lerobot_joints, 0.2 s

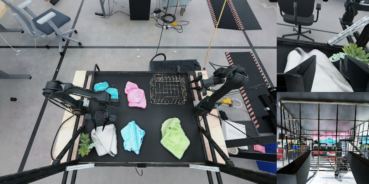R joints -118 101 45 -78 -52 38, 184 -402 97, 1 90 -43, -100 0 -1, 48. L joints 1 88 46 -66 69 97, -158 261 155, -94 9 -33, 3 98 19, 37. Camera -247 14 910, 42 0 -91, 0 -100 0
{"right_j1.pos": -118.3, "right_j2.pos": 101.2, "right_j3.pos": 44.6, "right_j4.pos": -78.0, "right_j5.pos": -52.5, "right_j6.pos": 38.3, "right_grip.pos": 60, "left_j1.pos": 1.5, "left_j2.pos": 88.3, "left_j3.pos": 46.5, "left_j4.pos": -66.1, "left_j5.pos": 69.2, "left_j6.pos": 97.5, "left_grip.pos": 46}

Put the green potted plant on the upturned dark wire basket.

{"right_j1.pos": -118.3, "right_j2.pos": 101.2, "right_j3.pos": 44.6, "right_j4.pos": -78.0, "right_j5.pos": -52.5, "right_j6.pos": 38.3, "right_grip.pos": 61, "left_j1.pos": -6.3, "left_j2.pos": 92.8, "left_j3.pos": 49.5, "left_j4.pos": -69.2, "left_j5.pos": 65.9, "left_j6.pos": 115.8, "left_grip.pos": 45}
